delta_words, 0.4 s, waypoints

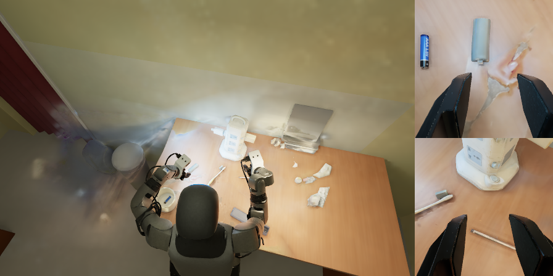R 189 922 468, -25 68 69, 94 1 33, 38. L -107 1011 474, 41 82 39, 72 -3 -69, 41. Camera 1074, 0 83 56, 100 0 0

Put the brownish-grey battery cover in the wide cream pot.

R right 0 open 1 L right 22 down 20 away 40 cw 1 tipleft 2 open 6
